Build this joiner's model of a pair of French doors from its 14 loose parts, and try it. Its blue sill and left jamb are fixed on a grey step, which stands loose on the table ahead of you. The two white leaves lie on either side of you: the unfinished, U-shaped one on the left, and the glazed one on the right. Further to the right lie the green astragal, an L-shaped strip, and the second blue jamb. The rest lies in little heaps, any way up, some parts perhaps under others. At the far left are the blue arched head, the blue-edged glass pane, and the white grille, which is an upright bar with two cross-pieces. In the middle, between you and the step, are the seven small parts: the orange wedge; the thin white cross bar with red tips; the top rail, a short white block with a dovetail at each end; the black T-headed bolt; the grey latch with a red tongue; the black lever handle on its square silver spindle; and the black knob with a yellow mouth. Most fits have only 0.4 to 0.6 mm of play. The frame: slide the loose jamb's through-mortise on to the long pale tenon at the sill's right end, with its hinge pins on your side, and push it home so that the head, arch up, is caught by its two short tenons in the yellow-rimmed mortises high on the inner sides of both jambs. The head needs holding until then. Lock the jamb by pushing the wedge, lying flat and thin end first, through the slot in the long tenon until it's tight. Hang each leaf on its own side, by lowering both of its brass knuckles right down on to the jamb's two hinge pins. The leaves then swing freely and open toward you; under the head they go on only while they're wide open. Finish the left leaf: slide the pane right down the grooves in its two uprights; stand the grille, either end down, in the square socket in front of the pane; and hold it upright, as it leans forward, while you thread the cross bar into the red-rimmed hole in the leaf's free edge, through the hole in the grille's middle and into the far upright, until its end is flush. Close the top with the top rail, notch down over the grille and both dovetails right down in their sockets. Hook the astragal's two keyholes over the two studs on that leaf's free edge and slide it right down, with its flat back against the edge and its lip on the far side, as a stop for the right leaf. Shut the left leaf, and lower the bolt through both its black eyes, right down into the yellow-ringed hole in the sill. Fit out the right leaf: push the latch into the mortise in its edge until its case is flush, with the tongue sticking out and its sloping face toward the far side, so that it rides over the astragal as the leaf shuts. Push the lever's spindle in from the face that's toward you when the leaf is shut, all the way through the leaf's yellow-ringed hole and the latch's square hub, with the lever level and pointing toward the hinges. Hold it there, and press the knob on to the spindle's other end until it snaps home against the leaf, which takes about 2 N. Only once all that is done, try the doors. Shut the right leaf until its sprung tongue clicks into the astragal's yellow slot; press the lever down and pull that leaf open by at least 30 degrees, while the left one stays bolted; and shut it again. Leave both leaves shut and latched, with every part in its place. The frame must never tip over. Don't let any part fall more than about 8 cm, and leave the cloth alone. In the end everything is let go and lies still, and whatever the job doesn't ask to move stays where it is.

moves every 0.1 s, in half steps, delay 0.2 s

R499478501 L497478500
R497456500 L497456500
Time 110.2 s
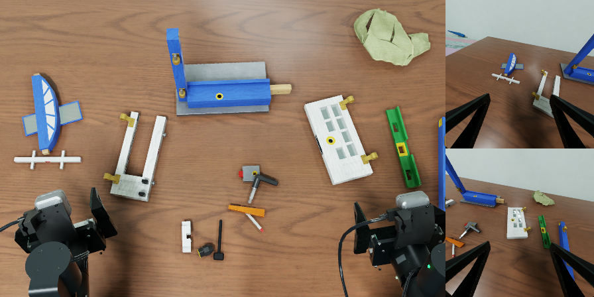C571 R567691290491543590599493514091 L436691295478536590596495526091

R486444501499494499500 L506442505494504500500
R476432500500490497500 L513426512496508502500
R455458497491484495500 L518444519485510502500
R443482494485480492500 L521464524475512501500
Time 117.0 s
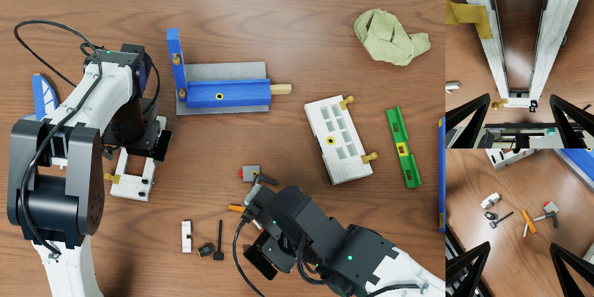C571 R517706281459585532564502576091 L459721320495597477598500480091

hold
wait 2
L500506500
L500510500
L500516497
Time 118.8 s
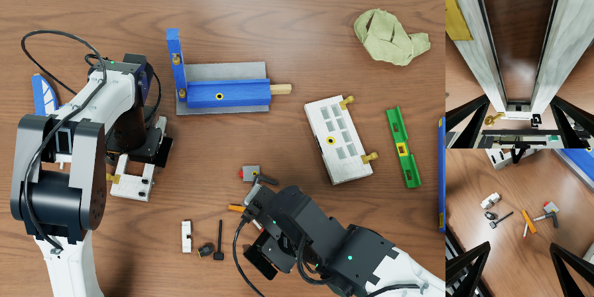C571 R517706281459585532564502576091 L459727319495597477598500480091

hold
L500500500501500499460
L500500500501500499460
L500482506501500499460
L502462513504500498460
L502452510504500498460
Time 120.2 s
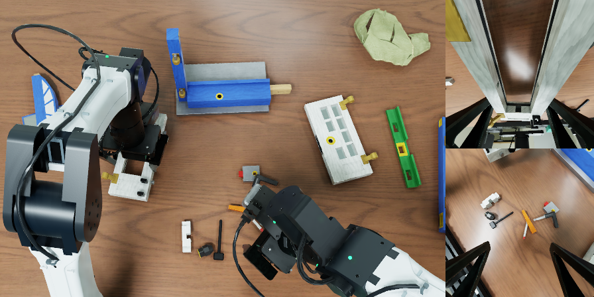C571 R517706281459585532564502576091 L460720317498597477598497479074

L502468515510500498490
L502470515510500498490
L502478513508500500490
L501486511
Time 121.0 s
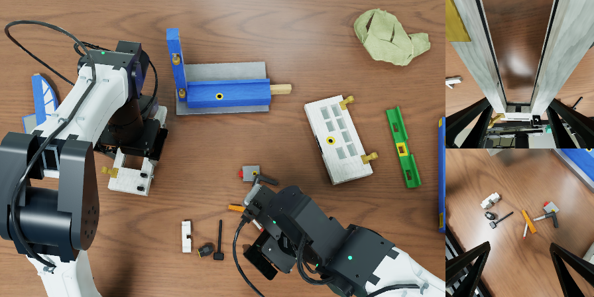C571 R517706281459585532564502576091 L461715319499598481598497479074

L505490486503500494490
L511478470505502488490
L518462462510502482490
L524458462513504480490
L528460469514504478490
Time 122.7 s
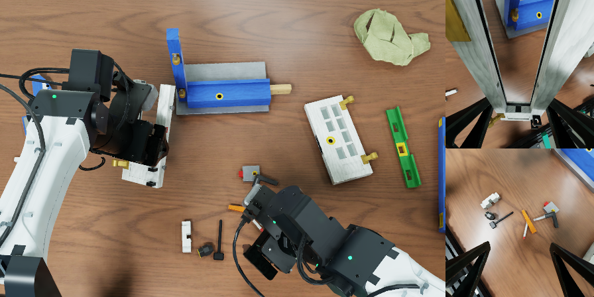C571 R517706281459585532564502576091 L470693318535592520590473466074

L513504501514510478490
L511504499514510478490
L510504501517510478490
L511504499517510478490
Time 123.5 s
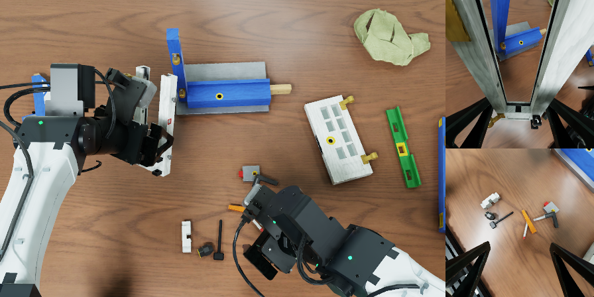C571 R517706281459585532564502576091 L473689322552577536581468451074

L510502498516514482490
L511502497518514484490
L511502499519514482490
L513500498519516482490
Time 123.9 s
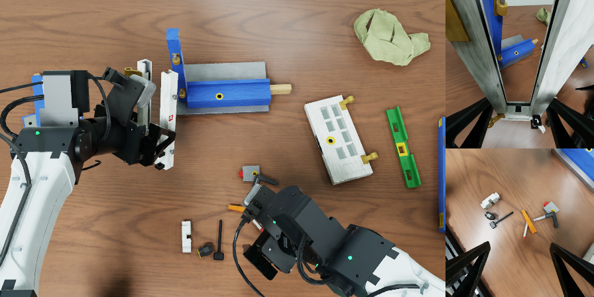C571 R517706281459585532564502576091 L475686324559568542576470442074

L511500497519516482490
L513502498522516482490
L513506498522516482490
L511514497518518484490
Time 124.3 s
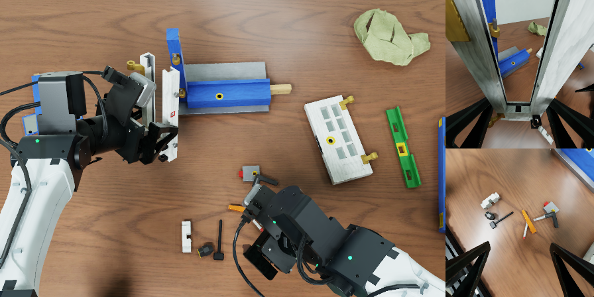C571 R517706281459585532564502576091 L477683327566558547570474433074

L511522497515518484490
L521526498513520485490
L529534494511522485490
L535546497506520487490
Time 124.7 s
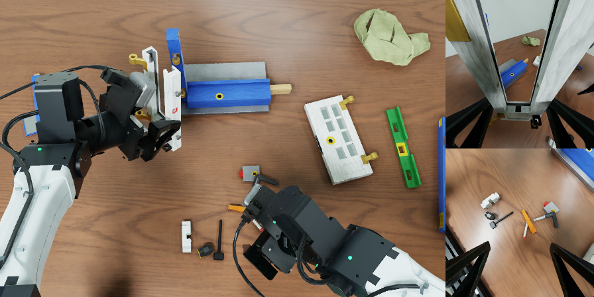C571 R517706281459585532564502576091 L479680329573545551563483424074

L537552501504518487490
L541554505501516490490
L542550511502514491490
L540540515505512491490
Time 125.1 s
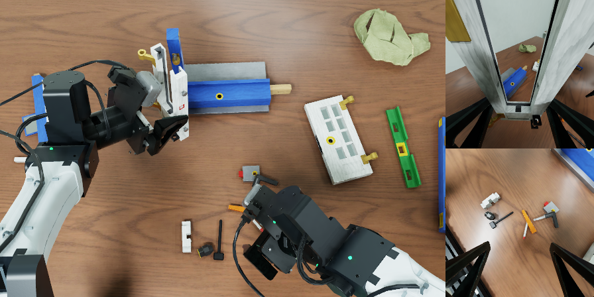C571 R517706281459585532564502576091 L483681333579535551557491418074

L536536514502512491490
L527536509497510492490
L525532509497508494490
L523526510500508494490
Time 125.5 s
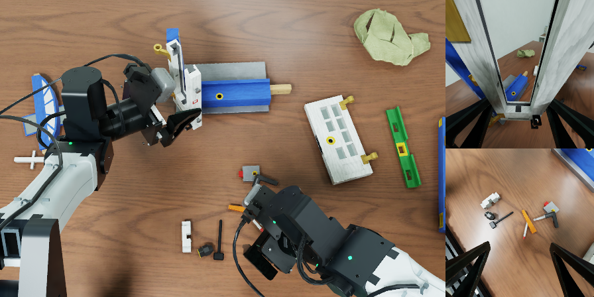C571 R517706281459585532564502576091 L489683337582528550552498415074

L523522510503508494490
L520520510500506494490
L516518506497506494490
L515520508497506494490
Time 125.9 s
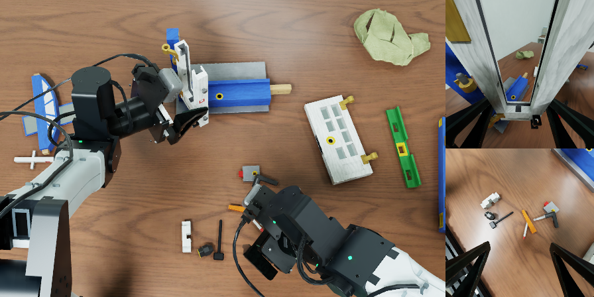C571 R517706281459585532564502576091 L492685339584525549550501413074

L515520511498506496490
L516524509498506496490
L514522505498506496490
L510520501496504496490
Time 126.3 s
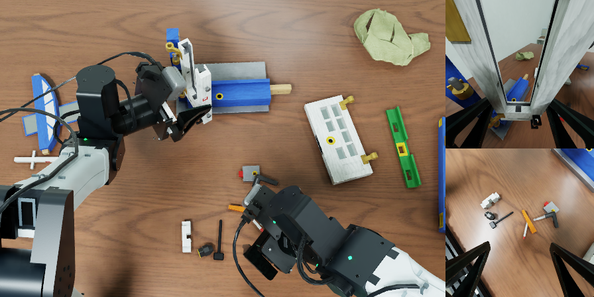C571 R517706281459585532564502576091 L493686340584524548549502413074

L507518501494504497490
L506516500494504497490
L506516500494504497490
L507518498494504497490
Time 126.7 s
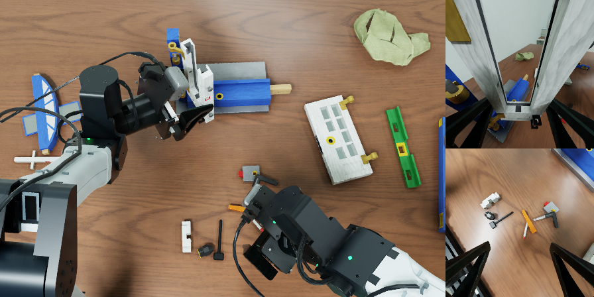C571 R517706281459585532564502576091 L494686341585523548549503413074

L506516497494504497490
L504508498
hold
hold
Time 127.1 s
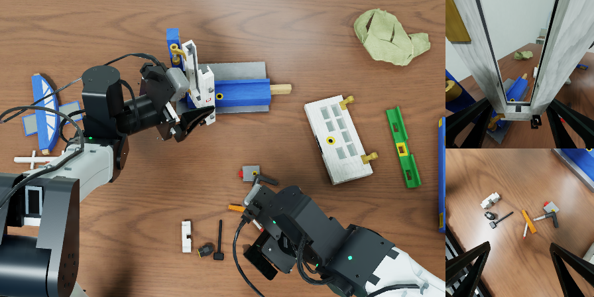C571 R517706281459585532564502576091 L494688341586524546547500412074

hold
hold
hold
hold
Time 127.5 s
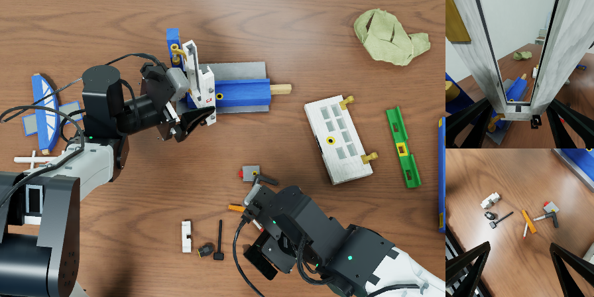C571 R517706281459585532564502576091 L495688341586523545547499412074

L496504504501498501490
L495508509
L493512510
L492514512501498501490
L493512510
L492510509
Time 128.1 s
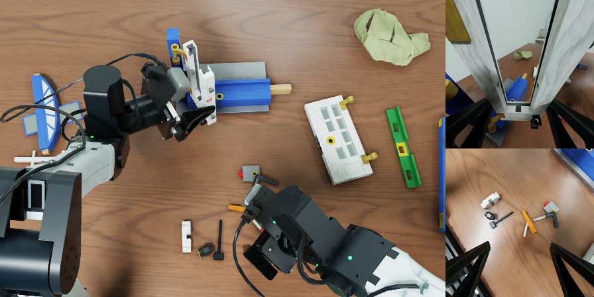C571 R517706281459585532564502576091 L495690342586523545547500412074

L492506506
L493502505
L494500503
L494500503
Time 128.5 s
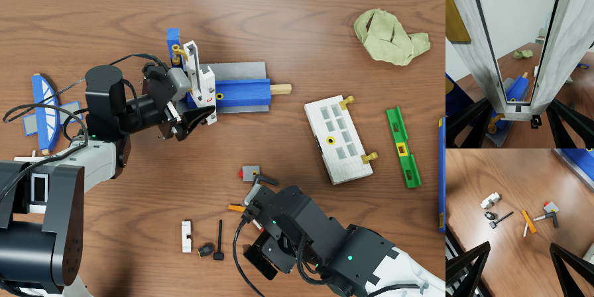C571 R517706281459585532564502576091 L495691342586523545547499412074

L494500503
L496500502
L496500502
L496500502
L496500502
L496500502
L496500502
L496500502
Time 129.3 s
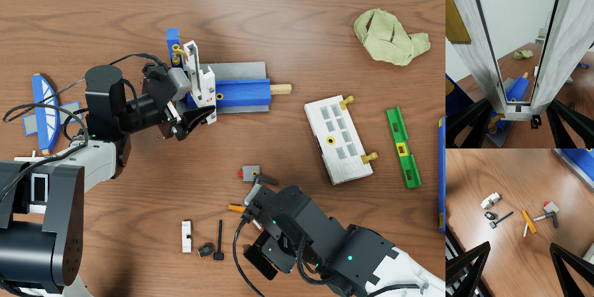C571 R517706281459585532564502576091 L495691343586523545547500412074

hold
hold
hold
hold
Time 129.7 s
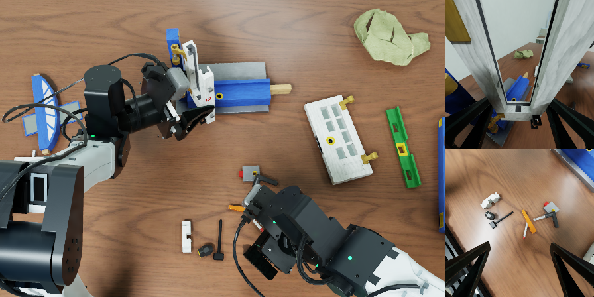C571 R517706281459585532564502576091 L494691343586523546547500412074

L497506500
L496512502500498500490
L496516502
L496520499
L497518497
L496514496
L496512496
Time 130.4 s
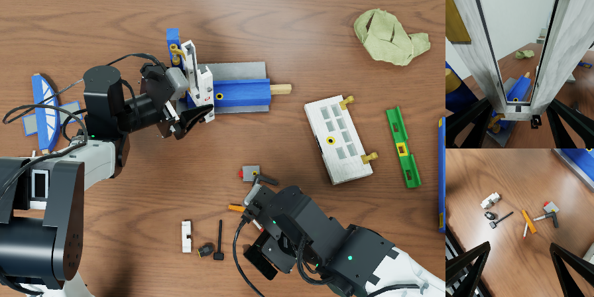C571 R517706281459585532564502576091 L494692344586522546547502412074

L498510496
L498510496
L498510496
L498510496
L498510496
L498510496
L498510496
L498510496
L498506496
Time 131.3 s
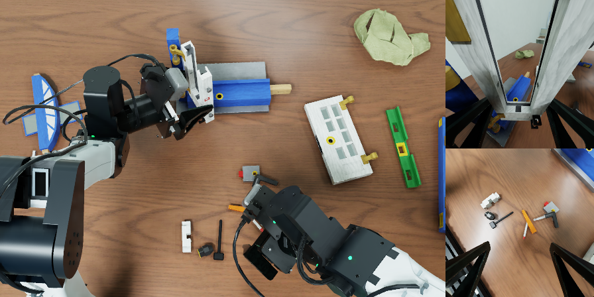C571 R517706281459585532564502576091 L494692343586522546547501412074

hold
hold
hold
hold
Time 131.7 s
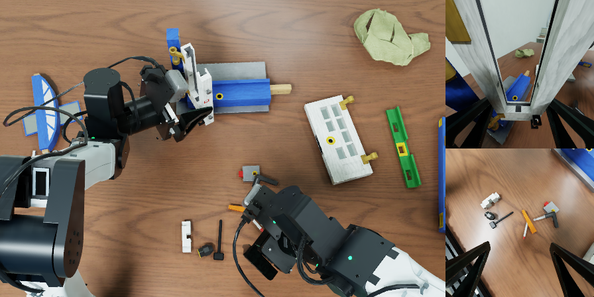C571 R517706281459585532564502576091 L493693343585523546548500412074

L506494497
L510490495
L510490495
L511488497501502499490
L507492498
L503496500
L504496498
L506496497
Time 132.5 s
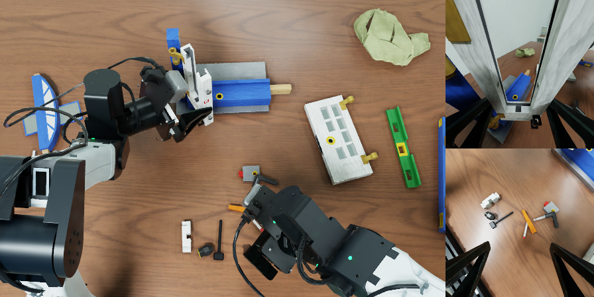C571 R517706281459585532564502576091 L493694343585523547548501412074

L506496497
L506496497
L506496497
L506496497
L506496497
L506496497
L506496497
L506498497
L503498497
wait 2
L506494497
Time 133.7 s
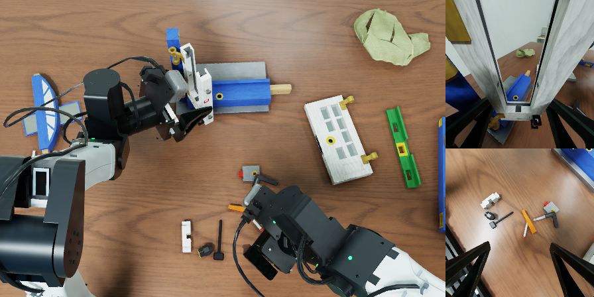C571 R517706281459585532564502576091 L493693343585523547548501412074

L510490495
L510490495500502500490
L510490495
L506494497
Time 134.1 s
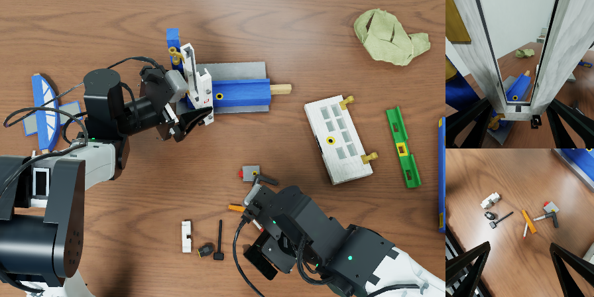C571 R517706281459585532564502576091 L494693343585523547548500412074

L500498500
hold
hold
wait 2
L501500499
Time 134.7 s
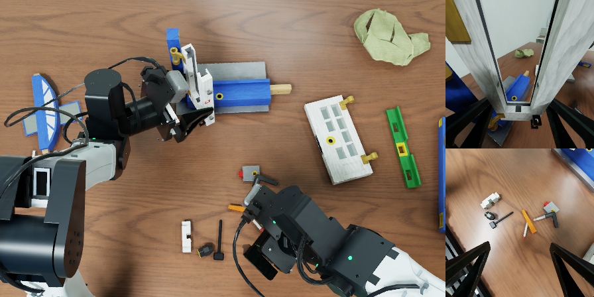C571 R517706281459585532564502576091 L494693343586523546547500412074

L503502500
L503506500
L504510498
L504512498
L504518498
L506520497
L504522496
L504518496
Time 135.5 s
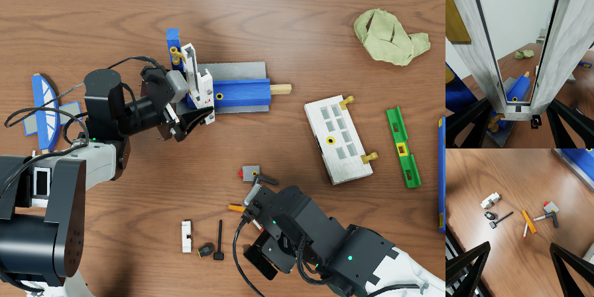C571 R517706281459585532564502576091 L494693343586522546547502412074

L506516497
L506516497
L506516497
L503514497
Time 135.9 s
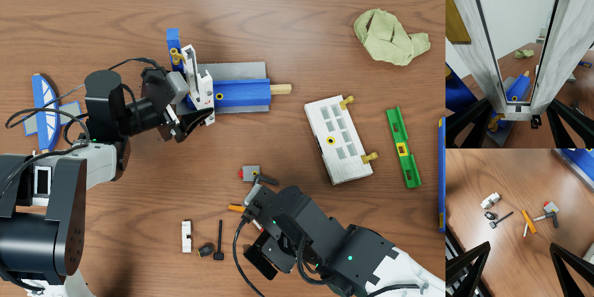C571 R517706281459585532564502576091 L494694343586522546547501412074

L501512499
L501512499
L501510499
L501510499
L498474509510500501490
L495436520521498500490
L494426524524498500490
L493418529524498500490
L494428524518498501490
L494440519516498501490
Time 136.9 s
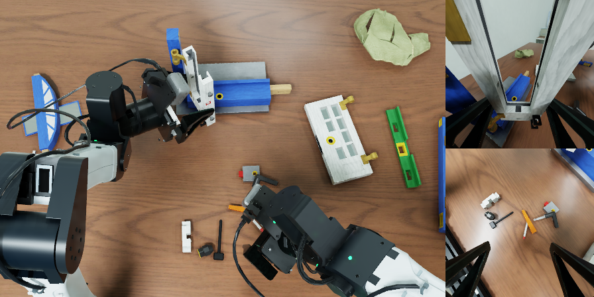C571 R517706281459585532564502576091 L494694343586522546547502412074

L494452513511498499490
L493458510510498501490
L493460510508498500490
L493464507508498500490
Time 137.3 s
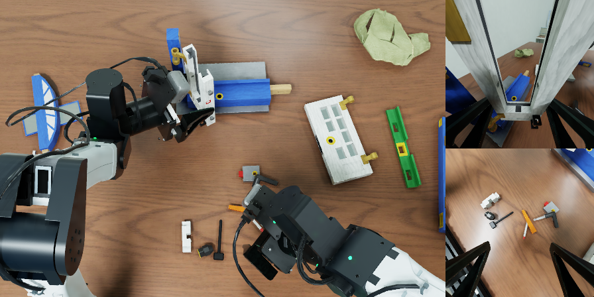C571 R517706281459585532564502576091 L494694343586523546547500412074

L496468504507498498490
L496472502504498498490
L497478500501498499490
L497476500
L496472502
L497472500
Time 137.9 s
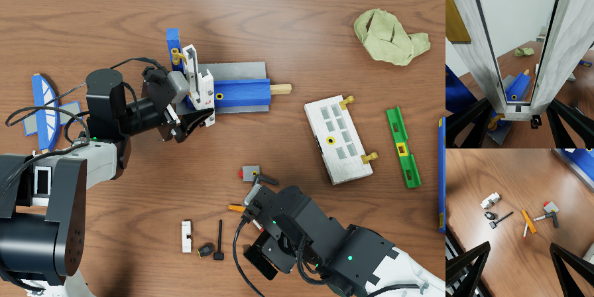C571 R517706281459585532564502576091 L494694343585524546548500412074

L497472500
L497470500
L497470500
L497470500
L496472499
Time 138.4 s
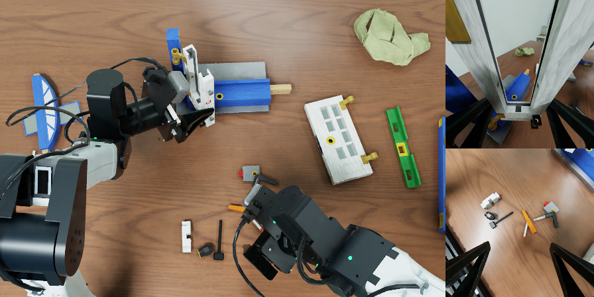C571 R517706281459585532564502576091 L494695343585524546548500412074

L496472499
L496472499
L503468497503502497490
L507466495
L508466494
L508462494504506496490
L508458494504506496490
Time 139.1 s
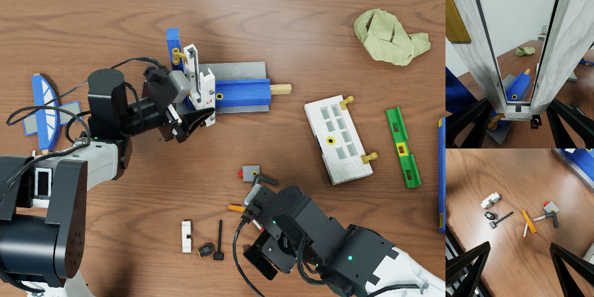C571 R517706281459585532564502576091 L494695343584525547549500413074

L507454493504506496490
L505450494507506495490
L507448495507506495490
L507452498507506495490
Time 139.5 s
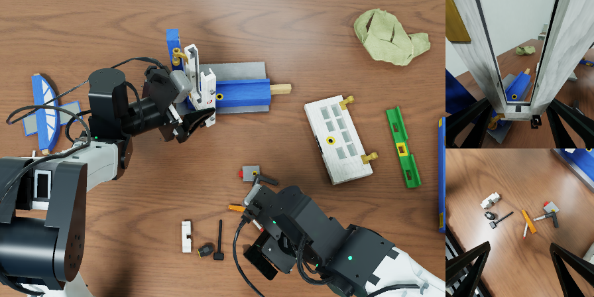C571 R517706281459585532564502576091 L494694343584527547549499413074

L506454503510504495490
L503454506510504495490
L503454506510504495490
L503454506510504495490
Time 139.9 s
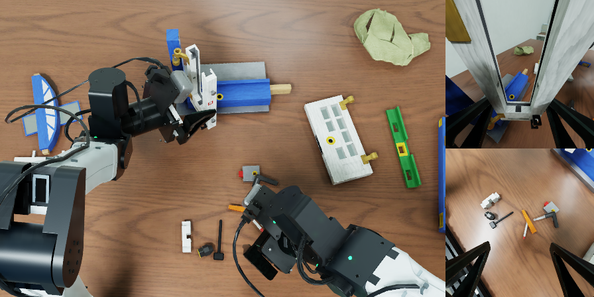C571 R517706281459585532564502576091 L495694342585527546548497412074

L502454507511502497490
L502458510511502497490
L502466510511502497490
L499480507507500498490
L499492504
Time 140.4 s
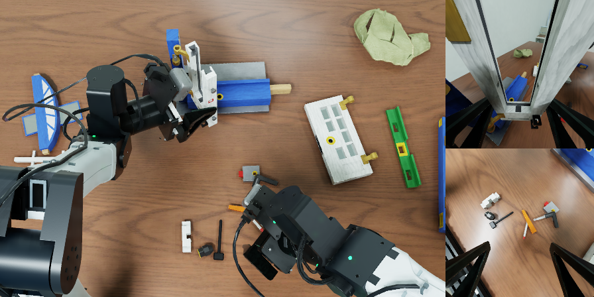C571 R517706281459585532564502576091 L495690342586525545547499412074

L497494503
L497496503
L497496503
L497498503
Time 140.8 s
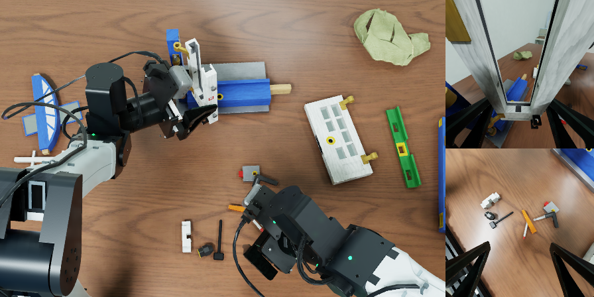C571 R517706281459585532564502576091 L496688342586524545547500412074

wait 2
L496510502
L492518500497498500490
L490526499
L490536496493498502490
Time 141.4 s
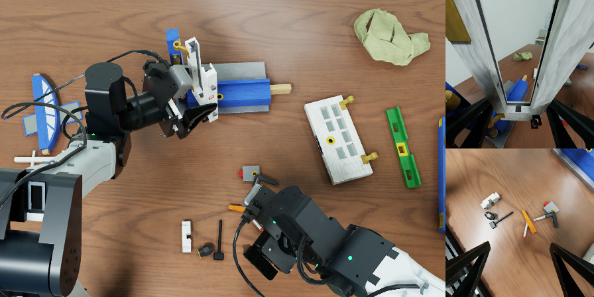C571 R517706281459585532564502576091 L496687342586522546547501412074

L487540496490496502490
L487542496492496503490
L487542499496496502490
L486548501494496503490
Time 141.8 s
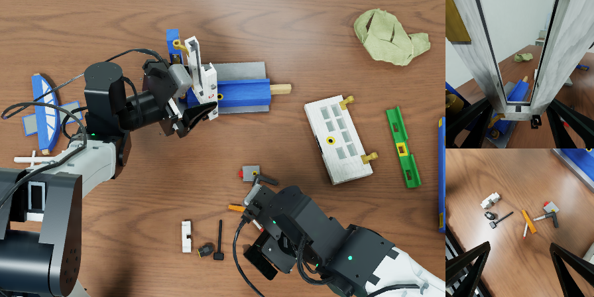C571 R517706281459585532564502576091 L496687342586521546547503412074

L486552498492496503490
L486552498492496503490
L486552498492496503490
L486552498490496505490
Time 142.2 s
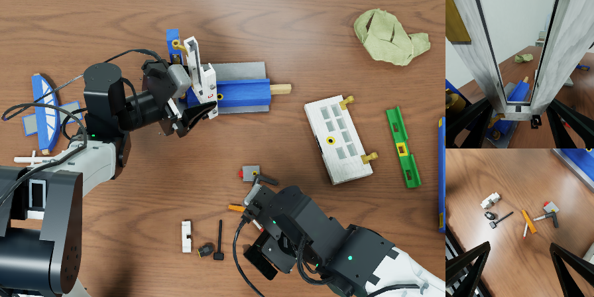C571 R517706281459585532564502576091 L495687343586520546546504412074

L486552498490494505490
L486550498490494505490
L486552498490494505490
L486546498489494503490
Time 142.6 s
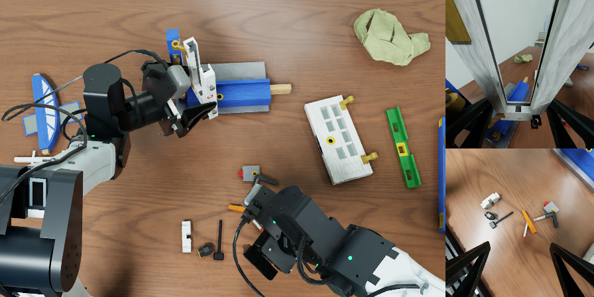C571 R517706281459585532564502576091 L495687343587519546546504411074

L489532498492496503490
L497512497
L501504496
L501502496
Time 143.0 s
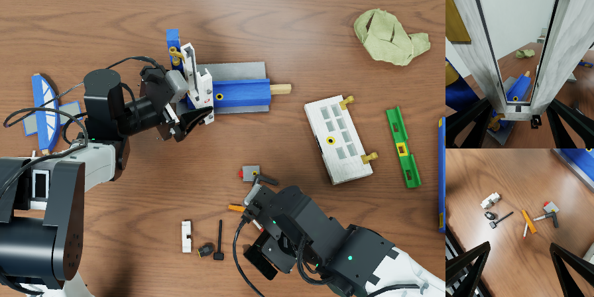C571 R517706281459585532564502576091 L493693343585523548548502413074

L501502496
L503500497
hold
hold
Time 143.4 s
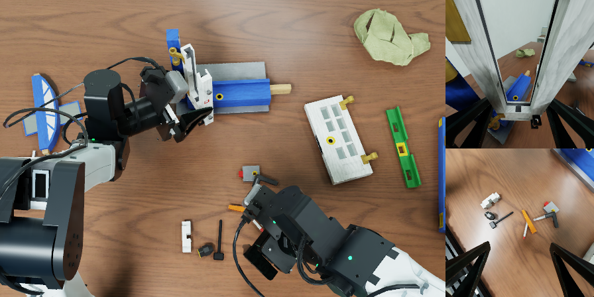C571 R517706281459585532564502576091 L493693343585523547548501413074

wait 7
L507492498
L511484497
L510488495
L507488498
L503492500
L500494500
